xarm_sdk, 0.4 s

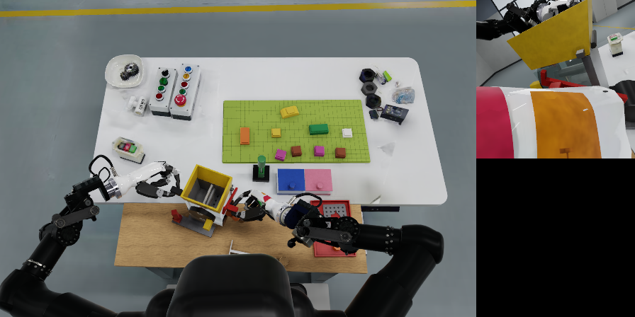R 328 8 167, -1 100 -8, 89 -3 -45, 20, tips -71 113 181, -80 164 200, -69 120 145, -87 120 134, -108 124 127. L 363 162 219, -46 -87 -18, 89 -43 -17, 17, tips -1 144 169, 5 187 182, 17 144 132, 32 153 122, 53 161 116. Camera 19 -29 1207, 41 2 -91, 2 -100 -2
right.set_servo_cartesian([327.6, 7.6, 166.9, -100.2, -63.1, 9.6])
right.set_gripper_position(179)
right.move_thumb(-70.5, 113.3, 180.9)
right.move_index(-79.7, 163.8, 199.8)
right.move_middle(-69.2, 119.9, 144.6)
right.move_ring(-87.2, 119.6, 134.3)
right.move_little(-108.0, 124.3, 126.6)
left.set_servo_cartesian([363.4, 162.5, 218.8, -136.2, 75.8, 107.1])
left.set_gripper_position(152)
left.move_thumb(-0.9, 143.9, 169.4)
left.move_index(5.2, 186.8, 182.4)
left.move_middle(16.6, 143.7, 131.8)
left.move_ring(32.3, 152.7, 122.4)
left.move_little(53.1, 161.3, 116.1)

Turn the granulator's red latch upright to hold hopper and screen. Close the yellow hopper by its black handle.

right.set_gripper_position(34)
right.move_thumb(-70.7, 112.4, 181.0)
left.set_servo_cartesian([361.7, 162.7, 213.8, -135.9, 75.9, 107.5])
left.set_gripper_position(29)
left.move_ring(32.3, 152.7, 122.3)
